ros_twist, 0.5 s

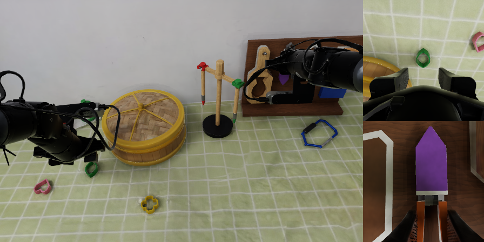R 590 -232 171, 88 -6 -47, 6 100 -2, 22. L 396 283 64, 36 2 -93, -7 100 0, 50. Camera 18 20 539, 71 4 -70, -1 -100 -7

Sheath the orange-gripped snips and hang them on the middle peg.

right_twist: {linear: {x: 0.001, y: 0.000, z: -0.001}, angular: {x: 0.00, y: 0.00, z: 0.00}}
right_gripper: {position: 0.010}
left_twist: {linear: {x: 0.000, y: 0.000, z: 0.000}, angular: {x: 0.00, y: 0.00, z: 0.00}}
left_gripper: {position: 0.050}
